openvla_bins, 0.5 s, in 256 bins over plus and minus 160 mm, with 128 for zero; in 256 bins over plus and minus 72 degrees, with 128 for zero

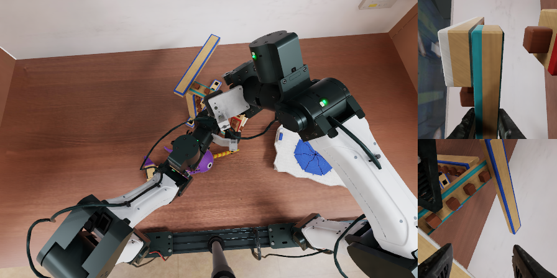R 49 -125 523, -44 -31 84, -40 -77 -50, 46. L 32 -90 624, 48 -83 29, 0 32 95, 15. Camera 786, 0 -32 -95

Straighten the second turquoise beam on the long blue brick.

128 128 127 128 128 129 123 128 128 128 128 128 128 0
